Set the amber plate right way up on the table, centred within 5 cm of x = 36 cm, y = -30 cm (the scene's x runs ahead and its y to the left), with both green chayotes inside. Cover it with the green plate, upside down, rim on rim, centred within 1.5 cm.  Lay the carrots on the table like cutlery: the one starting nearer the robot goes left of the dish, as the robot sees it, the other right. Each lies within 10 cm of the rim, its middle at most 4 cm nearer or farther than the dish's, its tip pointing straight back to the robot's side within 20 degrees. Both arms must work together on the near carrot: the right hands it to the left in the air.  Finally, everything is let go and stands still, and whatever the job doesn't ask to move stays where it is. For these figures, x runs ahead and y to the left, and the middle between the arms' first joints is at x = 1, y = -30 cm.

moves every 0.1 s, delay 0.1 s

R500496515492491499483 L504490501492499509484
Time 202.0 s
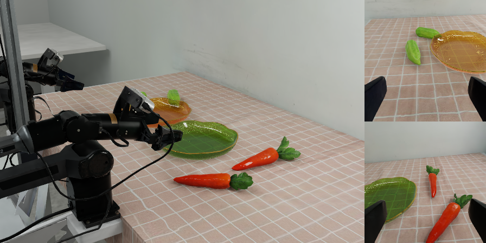C522 R493603489583522552552507415101 L411611609581537546548502412102

R499492530485483498483 L508481501485498518484
R498488544480475494477 L519473505479498523477
R499486550480473491484 L528473509475497523484
R497491555480472489480 L539482515472499523478
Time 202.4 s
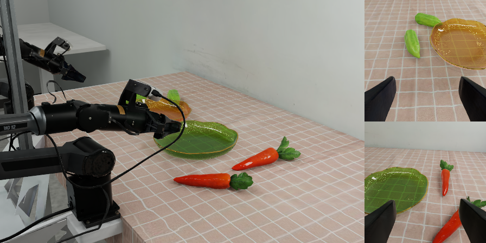C522 R492603498571532562567495426074 L414605611570559540550498414075

R495496558481471488486 L546489518471501521485
R490504562482471488479 L554500524470503518478
R486509564483470487485 L558509528469503516484
R481517564485470486484 L557521532469503514486
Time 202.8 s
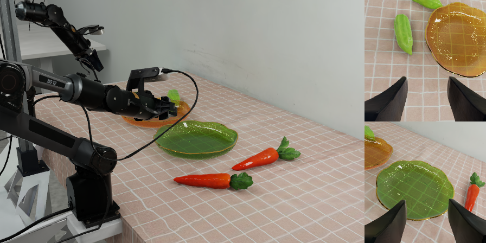C522 R489604517552543574586474455047 L429602619552584516553483417045

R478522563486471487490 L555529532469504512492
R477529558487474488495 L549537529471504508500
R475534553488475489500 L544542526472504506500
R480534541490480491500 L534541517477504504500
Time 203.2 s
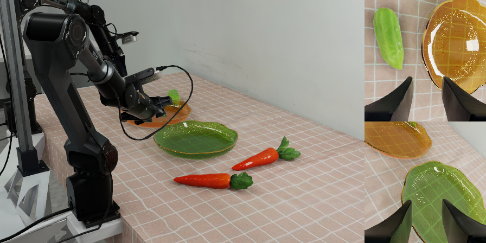C522 R481615537531554578591459492035 L447613631539591485554464424034

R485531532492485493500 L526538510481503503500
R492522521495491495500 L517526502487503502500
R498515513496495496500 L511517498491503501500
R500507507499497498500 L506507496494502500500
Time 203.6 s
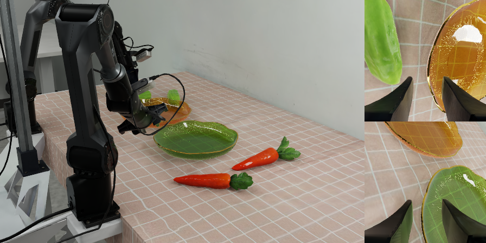C522 R477626546522561576589455510035 L455626636534588467555453431034

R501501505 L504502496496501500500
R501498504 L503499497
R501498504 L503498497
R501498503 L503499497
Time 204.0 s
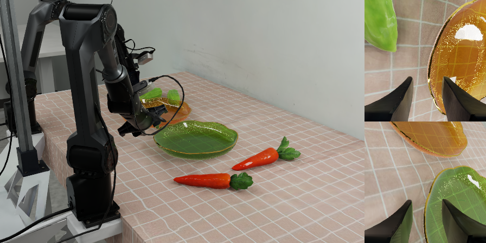C522 R476628547521562576588454513035 L456628635533587465554451432034

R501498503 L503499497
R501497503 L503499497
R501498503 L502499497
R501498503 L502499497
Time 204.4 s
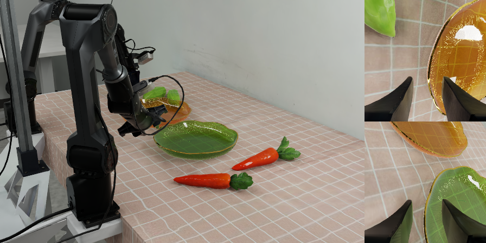C522 R476628547521562576588454513035 L456628635534587465554451431034

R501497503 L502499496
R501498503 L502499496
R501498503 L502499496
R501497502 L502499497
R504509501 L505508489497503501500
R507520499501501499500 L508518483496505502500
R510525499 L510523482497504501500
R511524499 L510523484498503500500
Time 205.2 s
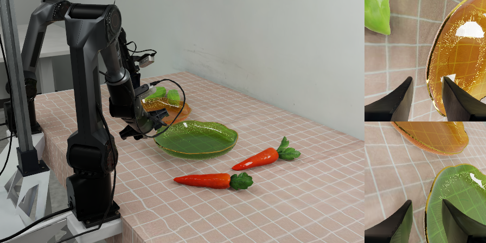C522 R478632547522561576588454512035 L456630633531587461553450431034

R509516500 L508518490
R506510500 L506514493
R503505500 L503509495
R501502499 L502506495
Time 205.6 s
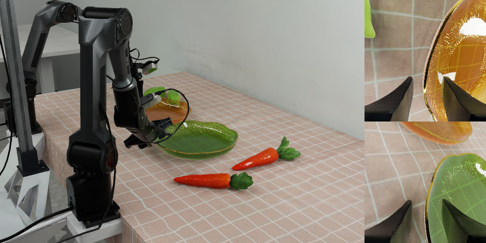C522 R481637547523561576588454511035 L459636630531587461552450431034

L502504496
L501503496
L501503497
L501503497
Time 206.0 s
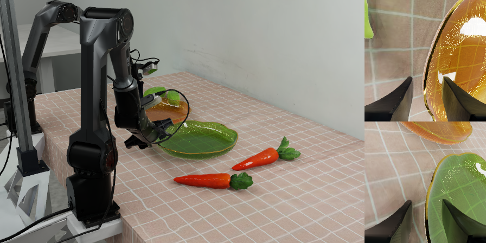C522 R481637547522561576588454511035 L459636630531587461552450431034

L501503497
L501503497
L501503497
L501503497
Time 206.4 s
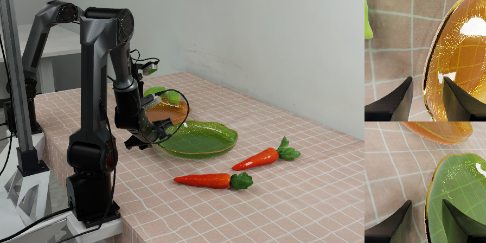C522 R481638547522561576588453511035 L459636630531587460552450431034

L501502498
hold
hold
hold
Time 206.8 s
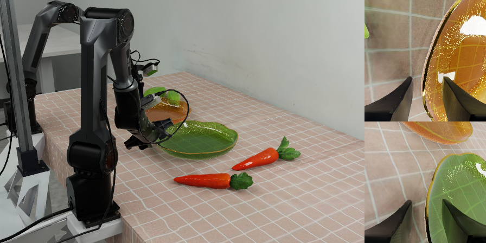C522 R481638547522561576588453511035 L459637629531586460552450431034

hold
R500501500500500500465 L500500500500500500466
R500500500500500500465 L500500500500500500466
R500500500500500500481 L500500500500500500482
R500500500500500500495
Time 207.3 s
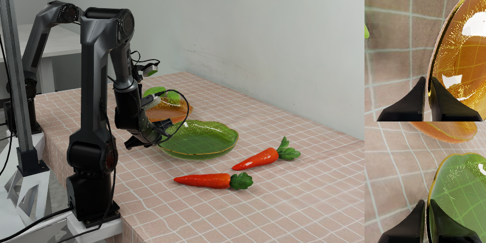C522 R481638547522561576588453512005 L459637629531586460552450431005

R500499501500500500495 L500498499
R500500500500500500495 L500497500
R507478508508504500495 L500492499
R514456515515507500495 L500487499
R521440518521510501495 L500482498
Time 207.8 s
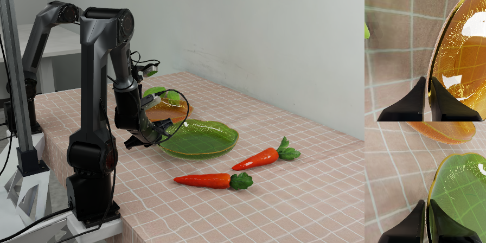C522 R481636547523559577588453510005 L459637629531586460552450431005

R525433518524512502495 L500476498
R526434514525514504495 L501474484501497499496
R526436510525514505495 L502476470501495499496
R527437506525514507495 L502483454500492499496
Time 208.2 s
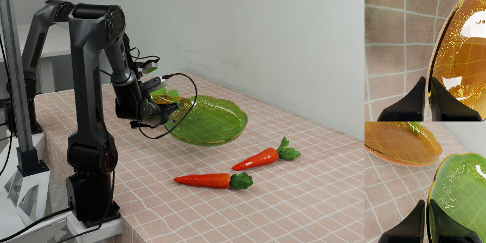C522 R487620551531544584590457489005 L459633627531587460554450432005

R528438504525513507495 L503490446500489499496
R527439500525513508495 L504493444500487499496
R526440498525513508495 L505493445500486498496
R526442494525513508495 L506492446500486497496
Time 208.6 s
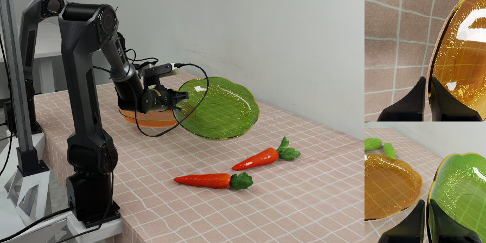C522 R495606551541529587590472467005 L458631608533587464560451437005

R526444492525512508495 L506492447500486497496
R525446490525511509495 L506497452500487497496
R524446489525511509495 L506502457500488497496
R523447487525510509495 L506509475500491497496
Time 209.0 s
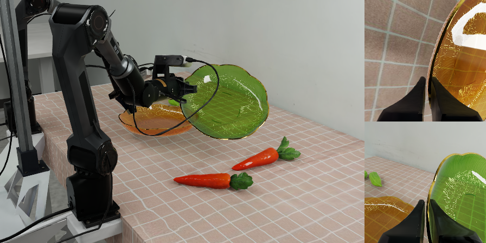C522 R503594547551516585586492450005 L458632589536587467568451445005

R522448485525510509495 L506513489501494497496
R522450483525509509495 L507509499501496497496
R520451482525509508495 L506506503501498498496
R519453481526508508495 L504502502501499499530
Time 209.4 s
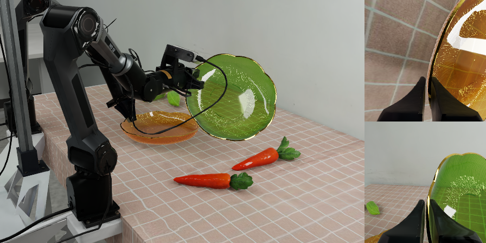C522 R510584542559506580579516441005 L459636584539587470571450449005

R518454480526508508495 L503500502501500499530
R517455479527507508495 L502498502501500499520
R516456479526507508495 L501497503
R515457479527506508495 L496484508
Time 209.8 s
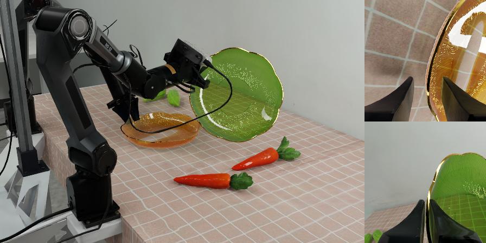C522 R516576536567496574569540440005 L459637584540587470571450450033

R514458478527505508495 L490472512501499498500
R513460477527504508495 L490466531508499496500
R512460478527504507495 L492467547515499495500
R510461479527503507495 L495476561520500497516
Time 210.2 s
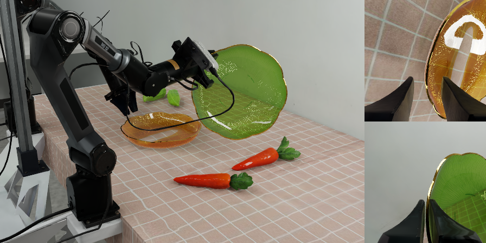C522 R521569529573489567558563448005 L457629589543587474570450449033

R509462478527503507495 L498481569523501499516
R508464478527502507495 L498486572523501501520
R508465479528502507495 L498488573523501503513
R507466480528501507495 L496491572523501506518
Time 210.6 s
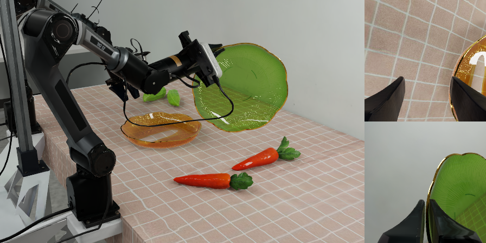C522 R525564523578483561546581464005 L456624610543590494568463437058

R506467480528501506495 L494494572522501508513
R505467480528500506495 L491499570520500509509
R504468481528499506495 L490502568518500510500
R503469482529499506495 L490507556514500510500
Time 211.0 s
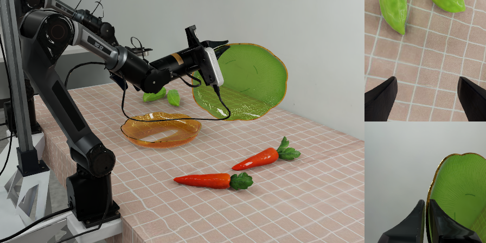C522 R528560518581478554535593485005 L454623632536592514570484430075

R503471483529498506495 L492510546511500510500
R503472483529498506495 L494511530507500508500
R502472484528497505495 L496510519504500505500
R501473486528497505495 L498505511502500503500
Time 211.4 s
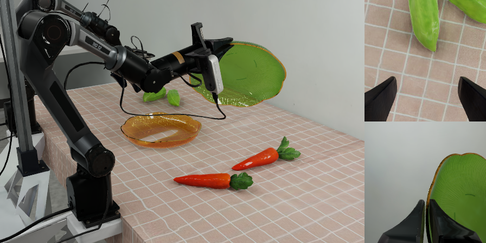C522 R529558513584475549523597510005 L452627644526594523570498429076

R500473487529496505495 L500500508
R499475489527496505495 L501497508
R499475490525496504495 L500497507
R499477491520497502495 L499497507
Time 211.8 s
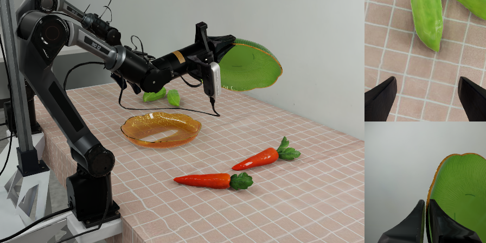C522 R530557511585473545512593533005 L451629645525594523570499429076

R499477492516498500495 L499497507
R498478494511499498495 L499498506
R497478495509500496495 L500498506
R497479495507500496495 L500498506
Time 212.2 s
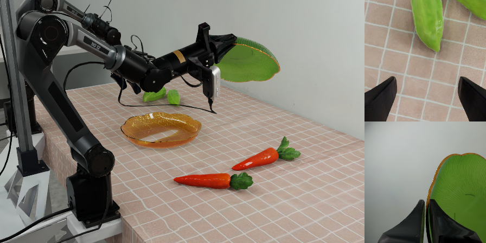C522 R531556510585472544507590543005 L451629645525594523570499429076

R497479495507500496495 L500497506
R497480496506500496495 L500498506
R497480496506500496495 L500497506
R497480496506500496495 L500497506
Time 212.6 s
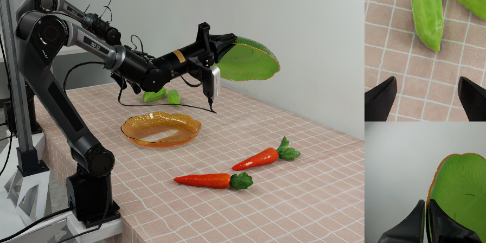C522 R531556510585472544507590544005 L451629645525594523570499429076

R497480496506500496495 L500498506
R497480496506500496495 L500498506
R497480496506500496495 L500497506
R498483497505500497495 L500497506
R499489498504500498495 L500498506
R499495499 L500497506
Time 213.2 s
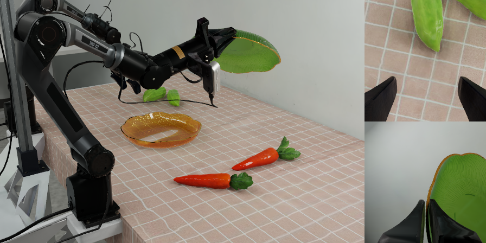C522 R530552509585468543509588547005 L451629645525594523570499429076

R500498499 L500497506
L500498506
L500497506
L500497506
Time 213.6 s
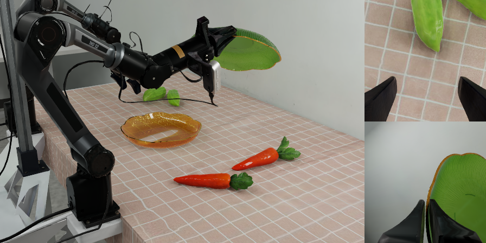C522 R530551509585467542509587548005 L451629645525594523570499429076

L500498506
L500498506
L500497506
L500497506
L500498506
L512491517502497499500
L525484529503494498500
L534483538503490498500
L536486542503489499500
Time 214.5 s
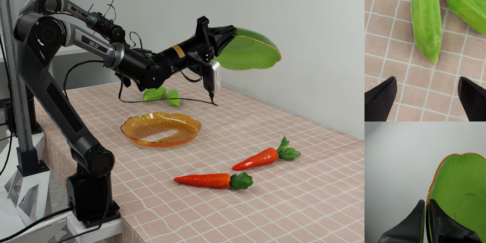C522 R530551509585467542510587549005 L457626649526594524572498431076

L534498542502488501500
L531507541501488502500
L520519530501491502500
L509526520501495502500
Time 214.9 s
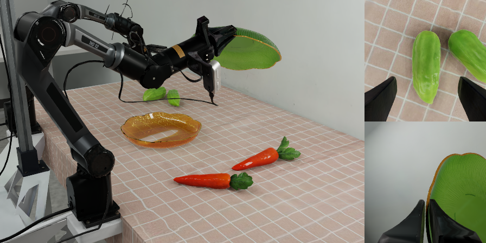C522 R530551509585467542510587549005 L469627661523593528580498440076

L503530514502497501500
L504530514
L504519513503499499500
L501511511
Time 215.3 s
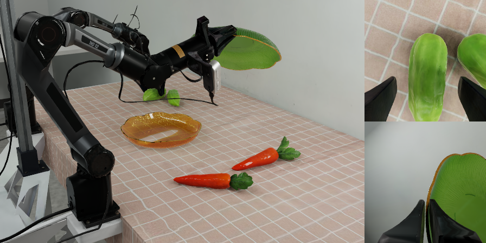C522 R530551509584467542510587549005 L471638664520594527582500442076

L499503509502499500460
L500498509502499499460
L500497508503500499460
L500497508503500499460
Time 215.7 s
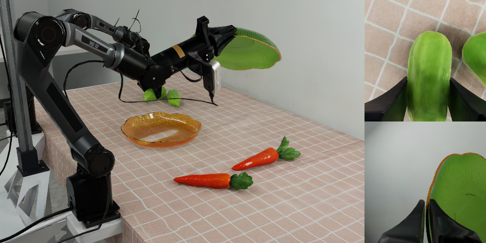C522 R530551509584467542510587549005 L471640664519594527582500442042

L500497508502500499460
L500497508502500499460
L500497507502500499460
L502481505504500497490
L505464502505501496490
L516454484505504494490
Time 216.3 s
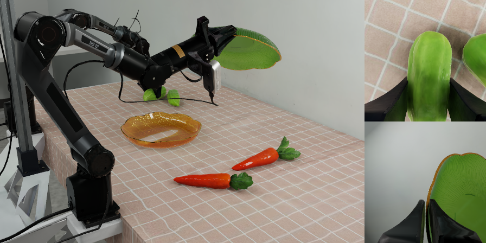C522 R530551509584467542510587549005 L471639665520594528582500443041

L524449467505506493490
L532458449504509494490
L532468440502510496490
L528479437501510498490
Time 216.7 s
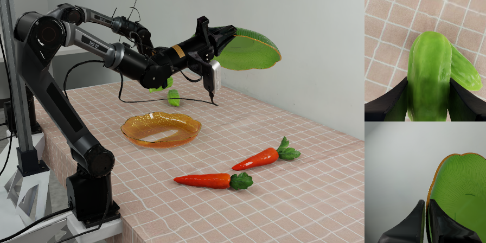C522 R530551509584467542510587549005 L480627652528592529577496436041

L524485436501509499490
L521487434501509500490
L518489431500510500490
L514491431500510500490
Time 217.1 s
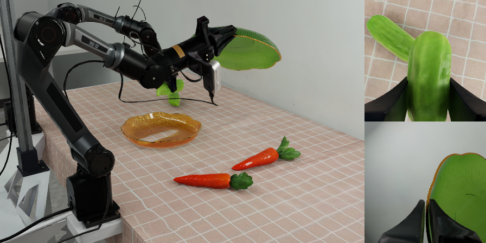C522 R530551509584467542510587549005 L489624629531592523568495427041

L512491432501510500490
L508493433501509500490
L505494433502509501490
L502494433502509501490
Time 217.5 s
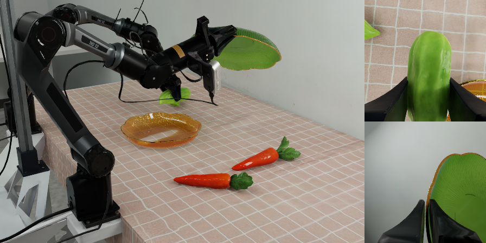C522 R530551509584467542510587549005 L493624604532593518559495419041

L499495433502509501490
L497496433502509500490
L495497434502509500490
L493498440502508500490
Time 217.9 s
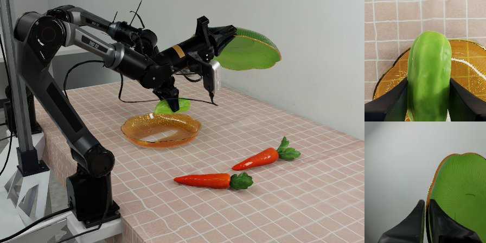C522 R530551509584467542510587549005 L491625579531594514548497413041

L492499447502507500490
L494498464502505500490
L497497478502503499490
L501496492
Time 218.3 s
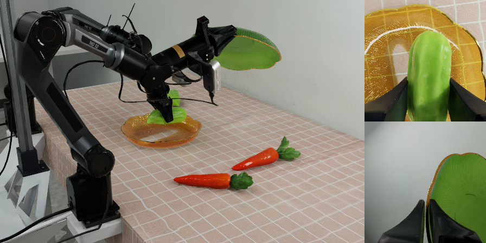C522 R530551509584467542510587549005 L487626561531595512540498408041

L503495500
L504495504
L504496503
L504496503
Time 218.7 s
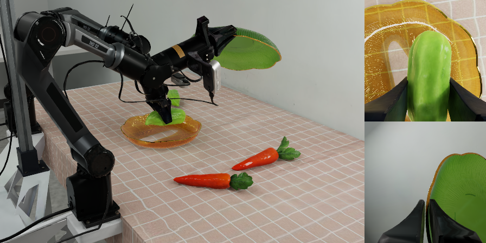C522 R530551509584467542510587549005 L487626559531594512540498408041

L504496503
L504496503
L504496503
L503496503
L502497502
L501498501
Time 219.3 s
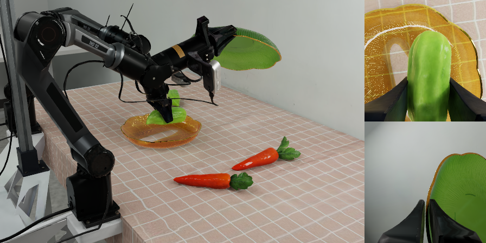C522 R530551509584467542510587549005 L488625560532594513540499408040

L501498500
L501498500
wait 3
L501510500
L501520499
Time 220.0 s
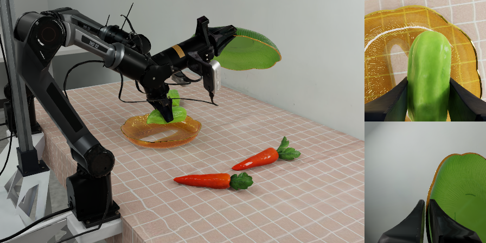C522 R530551509584467542510587549005 L488625560532594513540499408040

L501527498
L500530498
L500529498
L501526499
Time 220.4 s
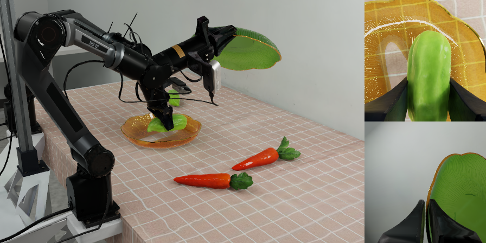C522 R530551509584467542510587549005 L488632560532594514540500409040

L501520499
L500514499
L499509499
L499506499
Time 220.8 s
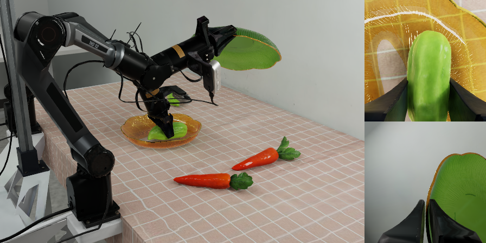C522 R530551509584467542510587549005 L488637560532594514541500409040

L499505499500501500514
L499504500500501501513
L499504500500501501510
L499504500
